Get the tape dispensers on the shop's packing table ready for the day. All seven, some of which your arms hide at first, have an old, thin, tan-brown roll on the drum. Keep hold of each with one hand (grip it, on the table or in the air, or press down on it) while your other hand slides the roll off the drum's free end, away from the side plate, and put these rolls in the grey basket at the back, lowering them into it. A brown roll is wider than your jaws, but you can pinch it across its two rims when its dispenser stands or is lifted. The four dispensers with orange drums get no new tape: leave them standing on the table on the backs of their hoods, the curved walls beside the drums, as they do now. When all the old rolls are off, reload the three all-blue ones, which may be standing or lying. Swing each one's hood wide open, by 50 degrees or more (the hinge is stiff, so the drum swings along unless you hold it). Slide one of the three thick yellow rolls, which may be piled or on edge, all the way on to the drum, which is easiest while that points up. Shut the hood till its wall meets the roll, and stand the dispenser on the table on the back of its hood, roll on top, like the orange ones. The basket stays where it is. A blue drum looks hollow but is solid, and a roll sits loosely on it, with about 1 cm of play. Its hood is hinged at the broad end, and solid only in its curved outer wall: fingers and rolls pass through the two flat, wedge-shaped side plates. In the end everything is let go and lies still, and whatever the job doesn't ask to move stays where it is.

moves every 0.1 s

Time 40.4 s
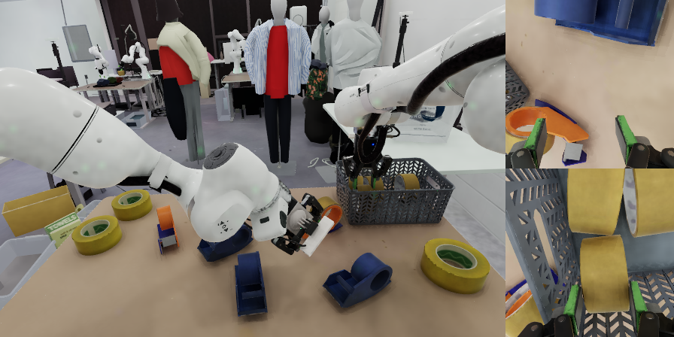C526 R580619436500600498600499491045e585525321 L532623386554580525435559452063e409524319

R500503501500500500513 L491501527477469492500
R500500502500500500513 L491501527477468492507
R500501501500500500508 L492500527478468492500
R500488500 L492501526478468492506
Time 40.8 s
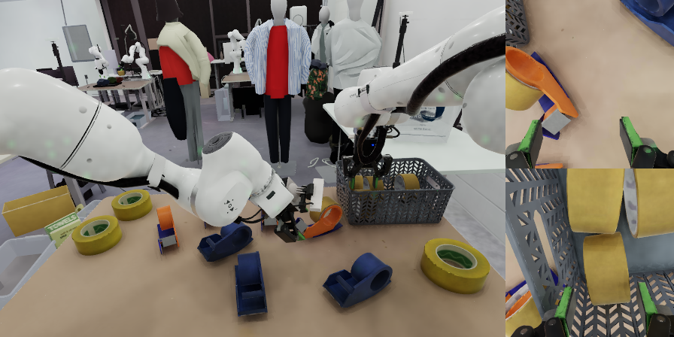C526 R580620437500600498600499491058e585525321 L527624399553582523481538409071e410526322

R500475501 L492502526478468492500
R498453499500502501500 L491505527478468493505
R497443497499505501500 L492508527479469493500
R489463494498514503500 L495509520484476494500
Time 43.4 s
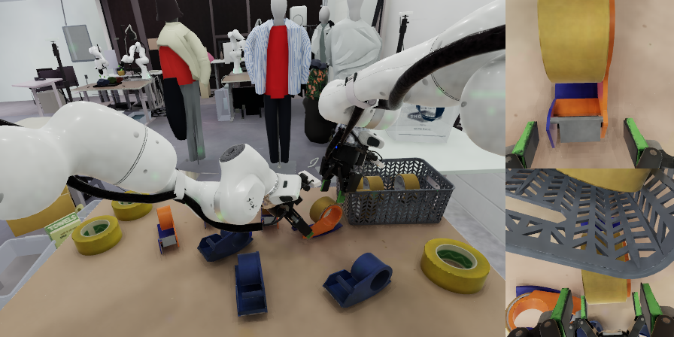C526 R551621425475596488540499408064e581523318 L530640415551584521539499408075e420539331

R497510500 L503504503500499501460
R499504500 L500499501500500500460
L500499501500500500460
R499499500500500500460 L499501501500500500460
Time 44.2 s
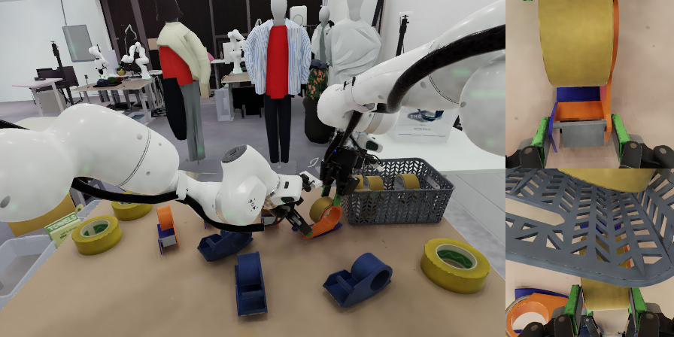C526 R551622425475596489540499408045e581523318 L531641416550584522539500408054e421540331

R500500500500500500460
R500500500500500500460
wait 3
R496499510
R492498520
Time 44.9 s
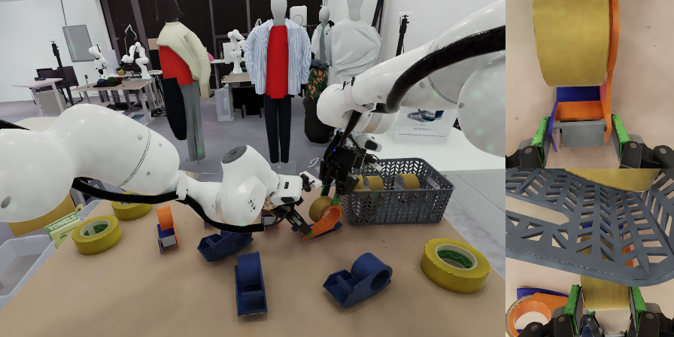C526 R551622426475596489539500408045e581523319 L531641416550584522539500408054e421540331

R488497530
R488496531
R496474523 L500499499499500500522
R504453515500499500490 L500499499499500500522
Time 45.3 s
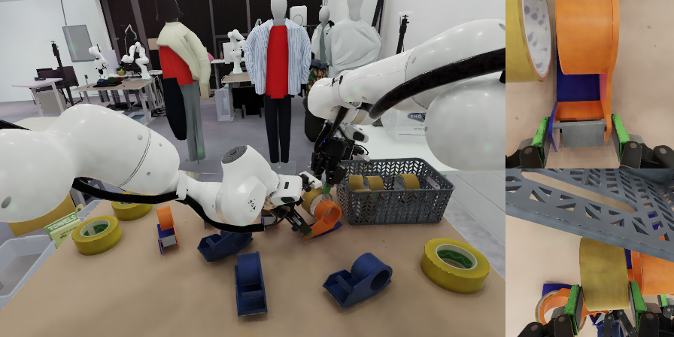C526 R547617438475596489540500408045e579531328 L531641416550584522540500408058e421540331

R514433508502495499490 L500499499500500500522
R518431505503492498490 L500499500500500500515
R530441508505486497490 L493489496500500500506
R541448511507481497490 L486478493
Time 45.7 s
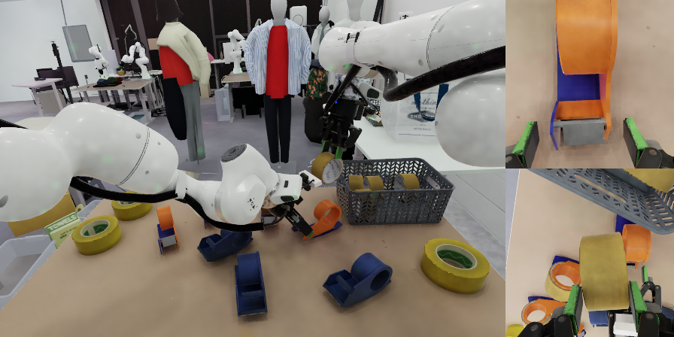C526 R556590441479597492554505416045e582530328 L530638416550584522540500408076e420539330

R557471516509474495490 L481466492498497501500
R564489519510469494490 L481464494496493502500
R567501520510468492490 L483472499494484504500
R568500521510468492490 L483481503492477505500
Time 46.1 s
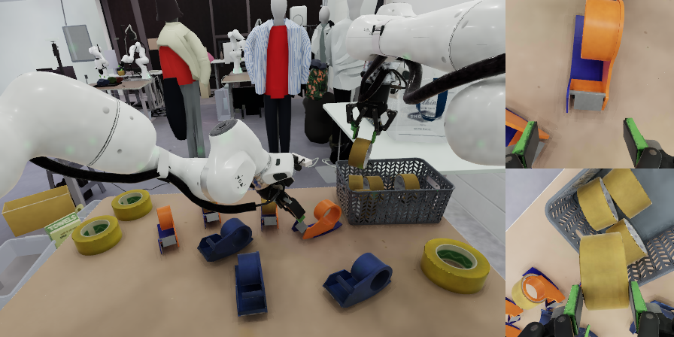C526 R583585448490599499585509449045e588532330 L522625414544587524555495416076e417529322

R566501518509468491490 L482493505492471507500
R564507519508468491490 L480498507492468507500
R546520514505477493490 L478501508494465507500
R528529508503487496490 L479500507496465506500
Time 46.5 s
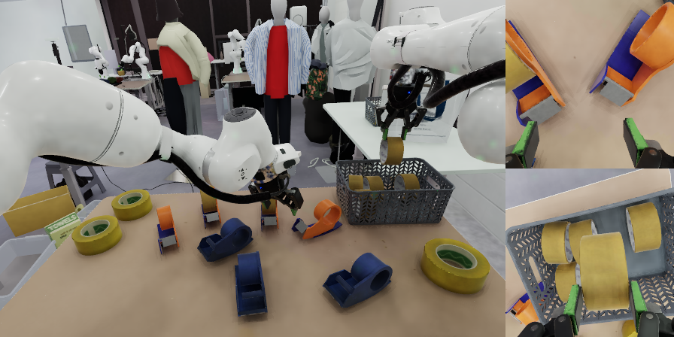C526 R607590455499600507599502485045e594534332 L513624417523593530588493452076e422528316

R511542504501492497490 L478500507499465506500
R509549503502494498490 L479501508500466506500
R506553501501497499490 L484505507501474504500
R503552500 L490507505502482503500
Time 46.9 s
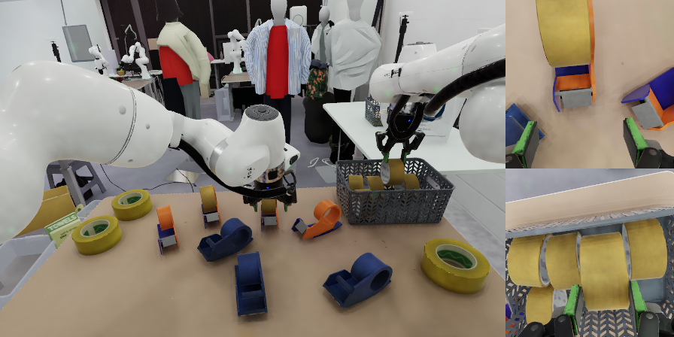C526 R610611456501600508600500491045e594534332 L506625419503594535600499493076e427529313

R499537499 L494505503502491501500
R499525501 L498501501
R500508500500500500514
R500501500500500500513
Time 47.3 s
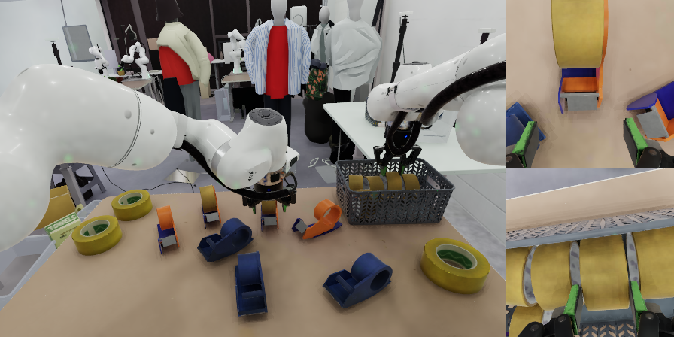C526 R610620456501600508600500492047e594535333 L505626420500593536600500498076e428530313

R500498500500500500513
R500499500500500500508
R500487499
R500475499
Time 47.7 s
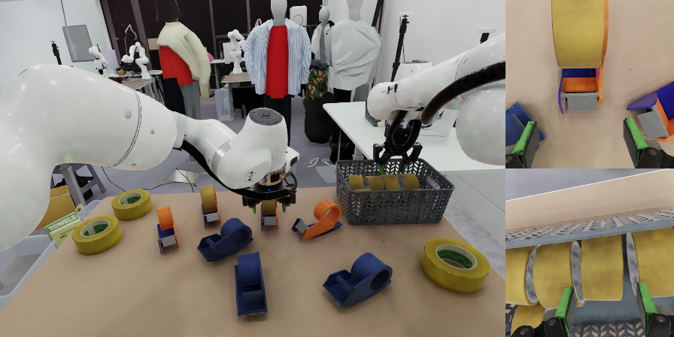C526 R610617456501600508600500492058e594534332 L505626420500593536600500498076e428530313

R500457498
R500450498
R500460498
R501473499
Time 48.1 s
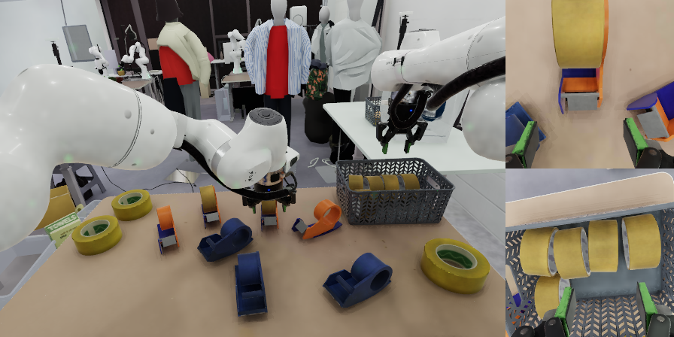C526 R609600455500600508600500492058e594532330 L505626420500593536600500498076e428530313

R501492500
R501498500
hold
hold
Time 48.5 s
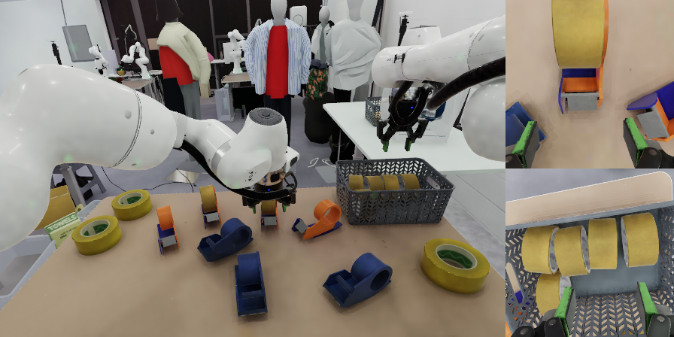C526 R610599455500600508600500492058e594532330 L505626420500593536600500498076e428530313

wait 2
R486500496499505503500 L500509503
R471500491497510507500 L500519507
R449499483495516512505 L501528511
R439498479493521514505 L502529512
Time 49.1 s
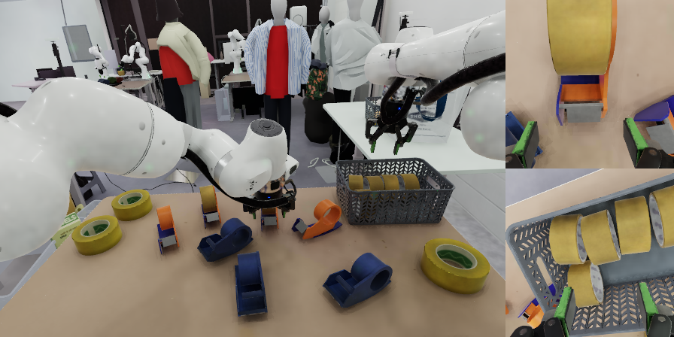C526 R595599451490599504596511473061e592531329 L505634422500593536600501499076e430533315

R437499477491521514507 L502524510
R439500479491520513500 L502520509
R452500484492516511500 L501511505499500499460
R462500486494513509500 L501504502499500499460
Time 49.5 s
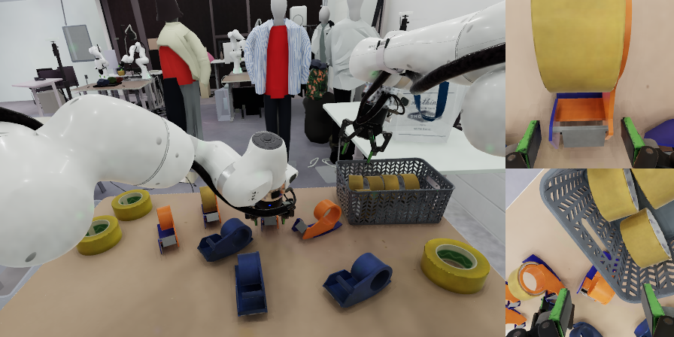C526 R572599443473596497582521447066e589528326 L505641425500593536600500499068e433538318

R455499485491515510500 L501498500500500500460
R442500481488519512500 L501499499500500500460
R434499479486519512500 L500501500500500500460
R437499479486519511500 L500501500500500500460
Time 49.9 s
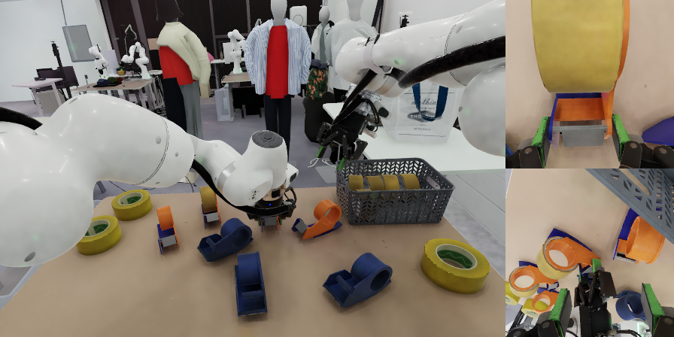C526 R551599437458590491564522426066e586527324 L505641425500593536600500499054e433538318

R454499484489515509500 L500488500500502500460
R467499489492510506500 L501476500500503500490
R486499495496505503500 L500470499500510502490
R495499498 L500475497499517503490
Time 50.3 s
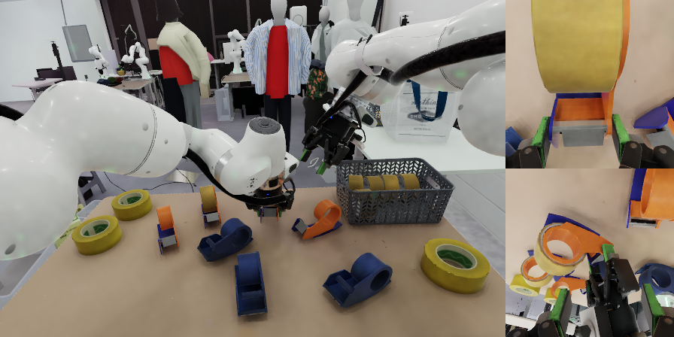C526 R537598432449585487549517414066e584526323 L506632425502593536599502488054e430534317

L503487496500526503490
L502491495501533504490
L502493494502535504490
L502492494502534504490
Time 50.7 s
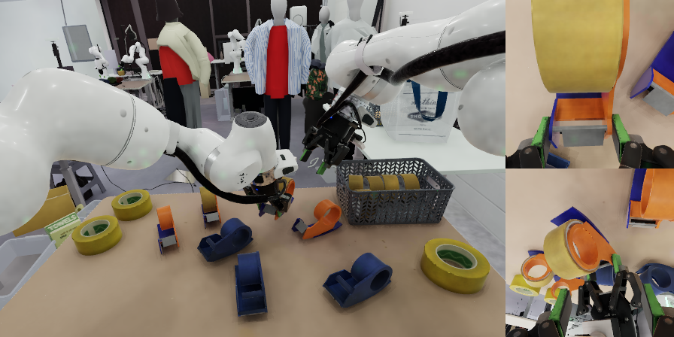C526 R537598432449585487549517414066e584526323 L506628423512593534583510444054e424530318

L504492495503533503490
L504493495504533503490
L503495496504525502490
L501495497503517501490
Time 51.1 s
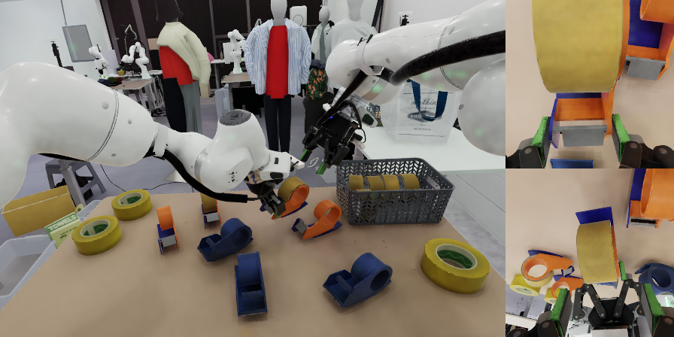C526 R537598432448585487549517414066e584526323 L508626422521592533553517417054e419528319

L501497498501508501490
L501499498
hold
hold
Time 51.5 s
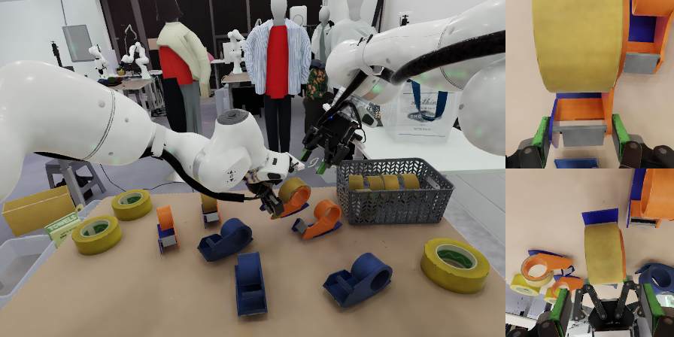C526 R537598432448585487549517414066e584526323 L508625421522592532549518415054e418527319

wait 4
R495509499
R490518499499499501500
R487524499
R488522500
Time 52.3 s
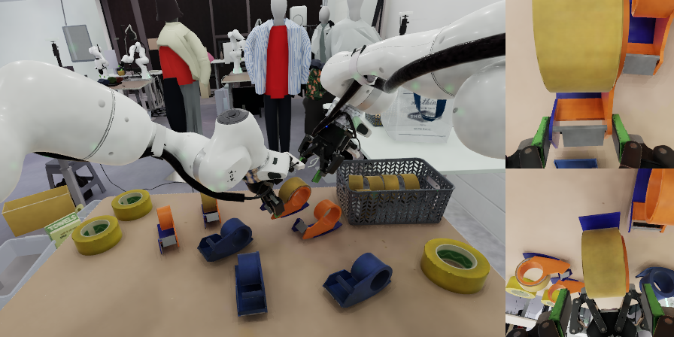C526 R533605432448584486549517415066e583527324 L508625421522592532549518415054e418527319

R492513500
R494508499
R498503500
hold
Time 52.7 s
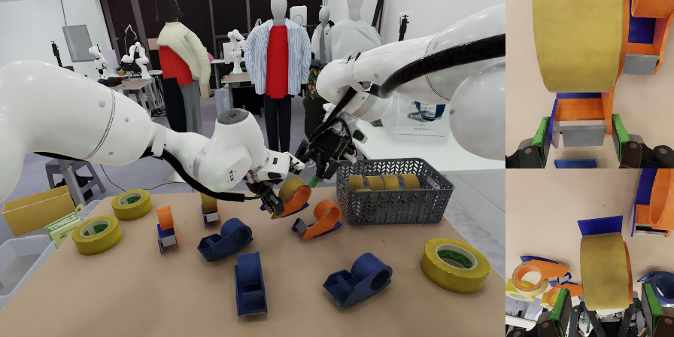C526 R531608431448584486549517415066e583527324 L508625421522592532549518415054e418527319

R500500501500500500460
R500500501500500500460
R500500501500500500460
R500500501500500500460
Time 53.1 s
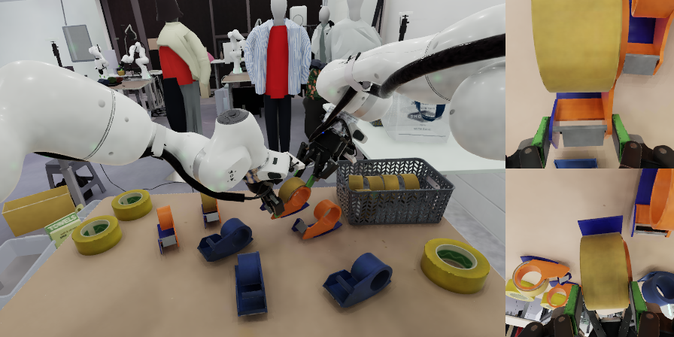C526 R531608431448584486549517415045e582527324 L508625421522592532549518415054e418527319

R500500500500500500460
R500500500500500500460
R500500500500500500460
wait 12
R496497509
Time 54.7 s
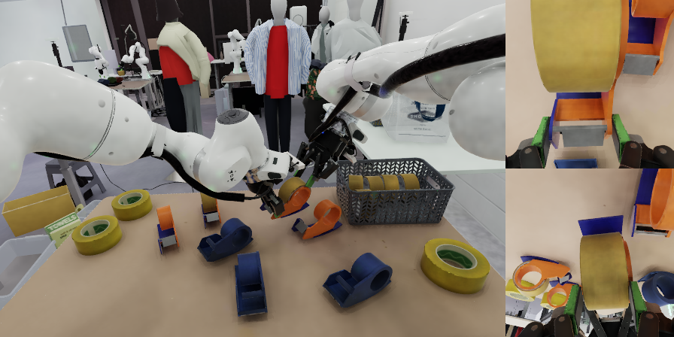C526 R531608432448584487549517415045e582528325 L508625421522592532549518415054e418527319

R491493517501500501490
R487492525
R486494525
R496479521
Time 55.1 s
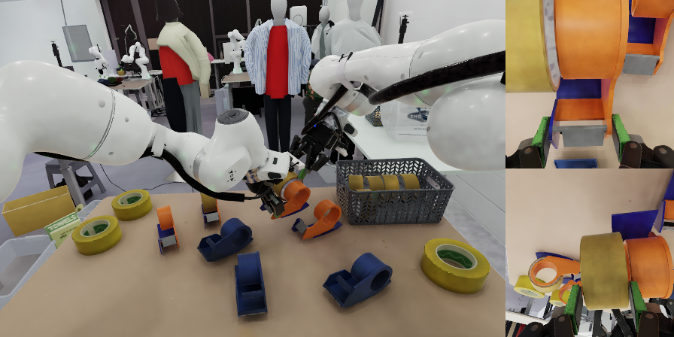C526 R526605441446584487549519415045e581534331 L508625421522592532549518415054e418527319

R508464517500499499490
R527449507503494496490
R537449501506489494490
R550469496509482491490
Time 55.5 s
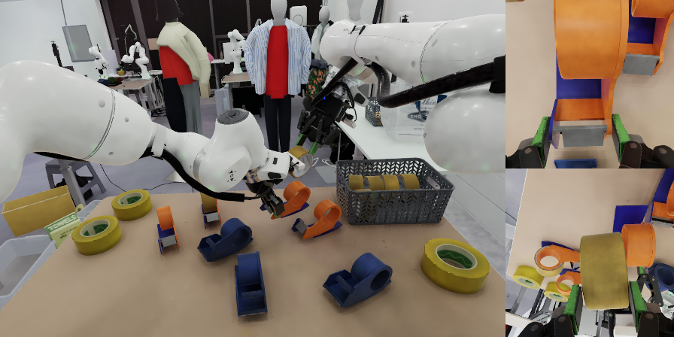C526 R537586443453588487561521423045e583536334 L508625421522592532549518415054e418527319

R561486494511477488490
R568500493510475487490 L499501501499492499490
R566500493510475487490 L499503502497484498490
R567500492508474487490 L498505504496475497490
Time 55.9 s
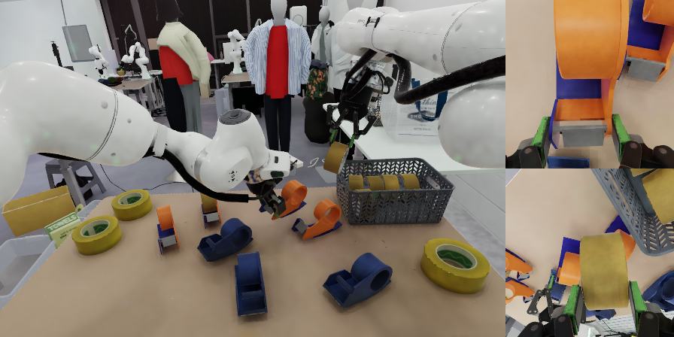C526 R564584441475596487587517454045e587534331 L507626421520593532563513424054e420528318

R568501492507474487490 L498506506496468497490
R562509493504475488490 L497506507497466497490
R557516493503477489490 L498505506498466497490
R538526496502485492490 L497506506499466496490
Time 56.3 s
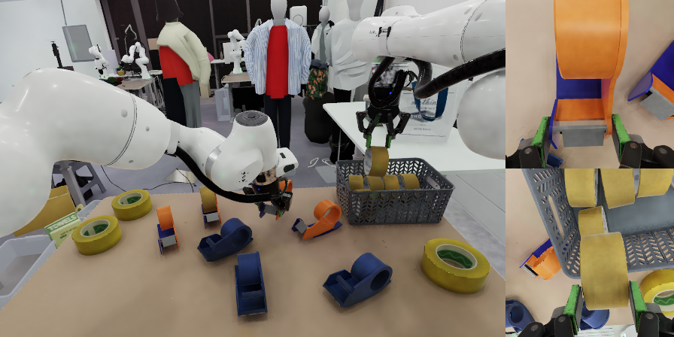C526 R589589438495599488599503487045e590530328 L506629423509594534593505463054e425531317

R523530497502491496490 L496507507500466496490
R511541498501495498490 L498514505500474497490
R509550498501497498490 L498519504501480498490
R506553499 L498520504501489499490
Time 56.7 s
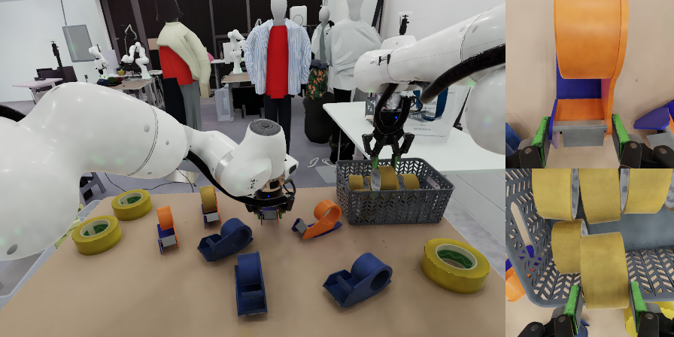C526 R594606437499599488600500494044e590528326 L505635425501594535600500497054e431535317

R502549500 L499517503501496500490
R501534500 L500512502
R500524501 L500511502
R500509500500499500514 L500505501501500500522
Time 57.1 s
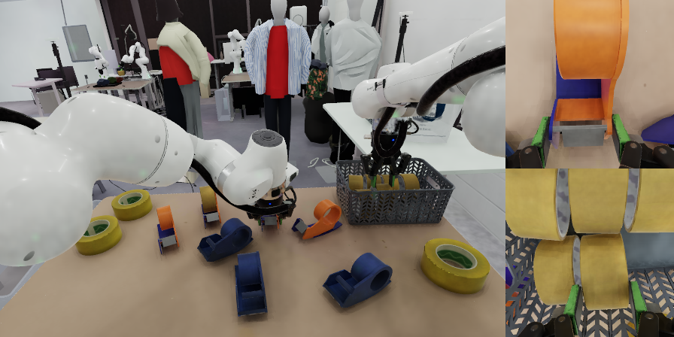C526 R594620437499599488600500495044e590529327 L505641425500594535600500499054e433537318

R500502500500499500513 L499501501501500500522
R500499500500500500514 L499500501501500500522
R500499500500500500508 L499500500500500500515
R500488500 L499487495500500500506
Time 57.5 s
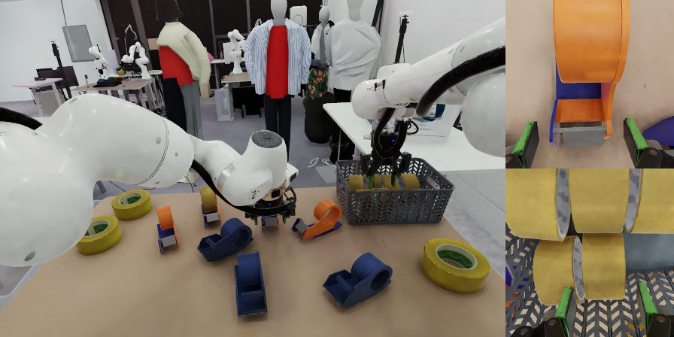C526 R594619437499599488600500495058e590529327 L506640425501593536600500499076e432537318

R500476501 L499474490
R500458501 L492454489500498500500
R500450500 L484447492500497501500
R501460501 L463457502499494501500
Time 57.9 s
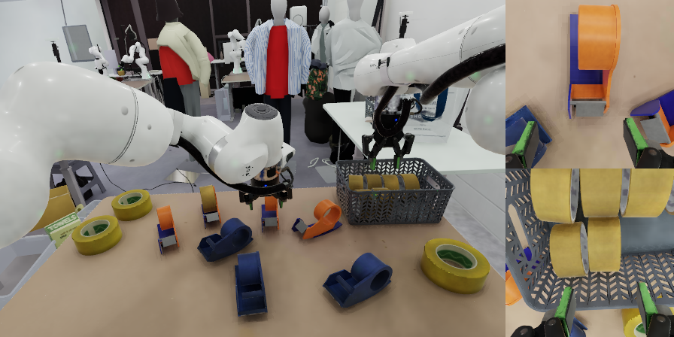C526 R594603437499599489600500496058e590528326 L501622422500593535600500502076e426529313

R501474501 L448472506498492500500
R501492501 L435491511498490499500
L434498510498489499500
L438509509498489500500
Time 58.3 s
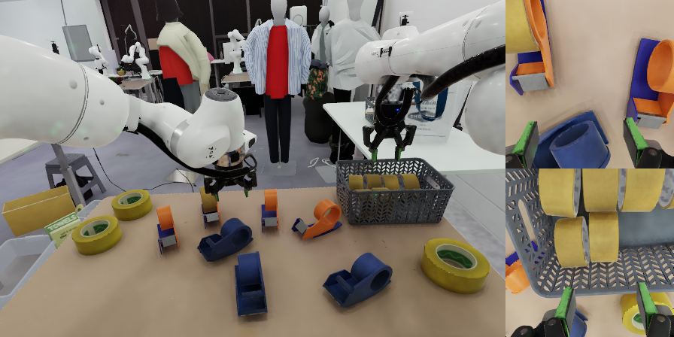C526 R594598437499599488600500496058e590528326 L475617427494595532598500517076e416522310

L442516510498490500500
L461522506499494500500
L479523503500497499500
L497514499
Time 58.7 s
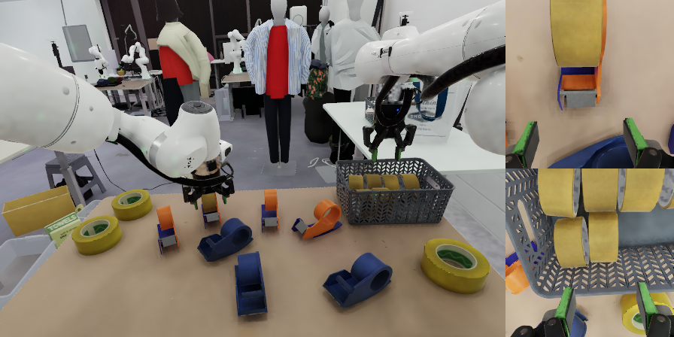C526 R594598437499599488600500495058e590528326 L461625429492595530597500525076e413521311

L499505501
L499498501
hold
hold
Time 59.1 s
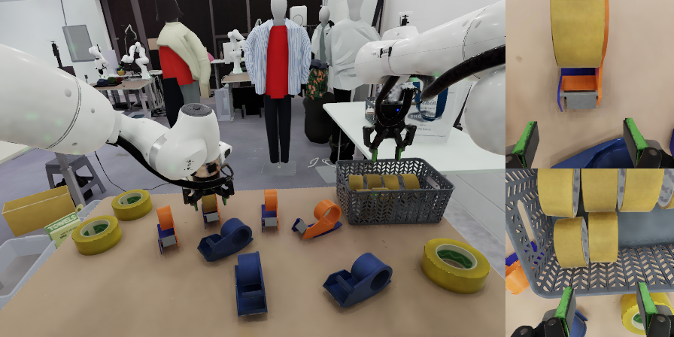C526 R594598437499599488600500495058e590528326 L460626429492595530597500525076e414521312

hold
R488497495498507505500 L499510504
R475493489496515510500 L498520507
R459485482491522517506 L498528510
R452481479488526520505 L499528510
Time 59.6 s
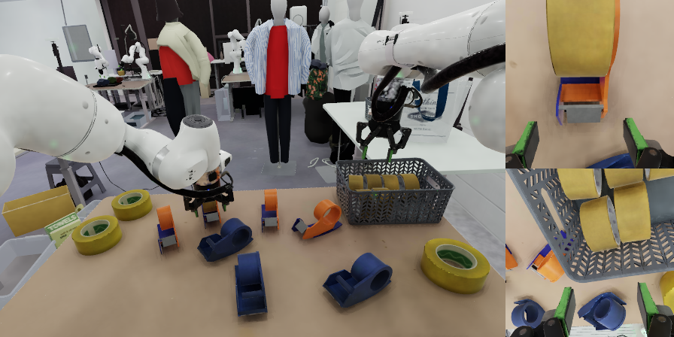C526 R582595432479596482594515470061e591528325 L459634431492595530597500526076e416524315

R454482481487524519508 L499523508
R461487484487520516500 L499521508
R461487483485519515506 L501511505500501500460
R459485482484520515500 L501503502500501500460
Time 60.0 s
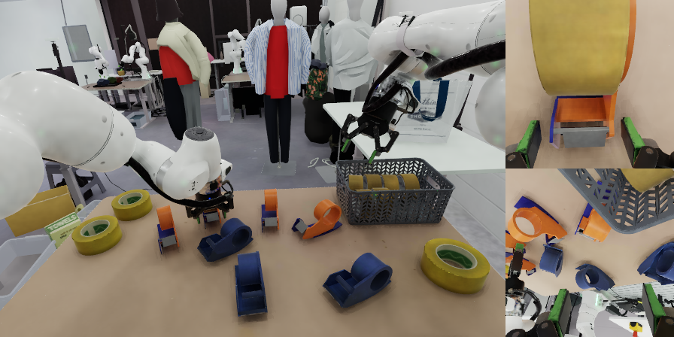C526 R565589426451583475574525438068e593527324 L459641434492595530597500525068e418528319

R455482480481521516500 L502498500500500500460
R450481478477521517500 L500499500500500500460
R461486483481515514500 L500500500500500500460
R473490489486510510500 L500500500500500500460
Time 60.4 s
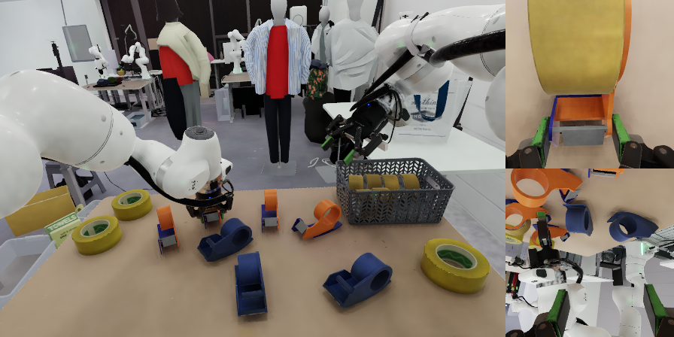C526 R548584419428563470551517415069e593525322 L459641434492595530597500525054e418527318

R487493494493505505500 L501484499500501500460
R495495497498502502500 L502468499
L508443495499505501490
L512433492499509502490
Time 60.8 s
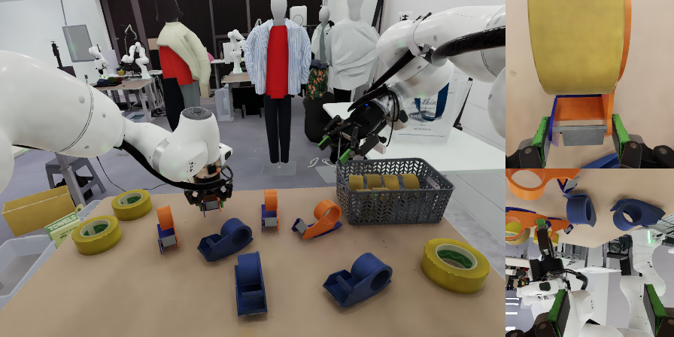C526 R546582418426560469547515413069e593525321 L461625433493595530598501520054e414523314

L525435485498517502490
L532443480498524502490
L546467473499532503490
L554483469500538503490
